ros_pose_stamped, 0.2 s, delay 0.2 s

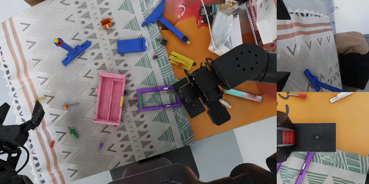R 211 -242 75, -6 -5 -100, -22 98 -4, 32. L 369 356 122, 78 -18 -60, -23 -97 -2, 108. Camera 271 -55 808, -1 -1 -100, -31 -95 1
right_pose: {position: {x: 0.2110, y: -0.2424, z: 0.0745}, orientation: {x: 0.109, y: -0.993, z: 0.021, w: 0.031}}
right_gripper: {position: 0.0318}
left_pose: {position: {x: 0.3693, y: 0.3556, z: 0.1224}, orientation: {x: 0.887, y: -0.107, z: 0.447, w: 0.045}}
left_gripper: {position: 0.1078}

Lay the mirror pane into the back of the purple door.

right_pose: {position: {x: 0.2149, y: -0.2089, z: 0.0773}, orientation: {x: 0.263, y: -0.963, z: 0.037, w: 0.042}}
right_gripper: {position: 0.0000}
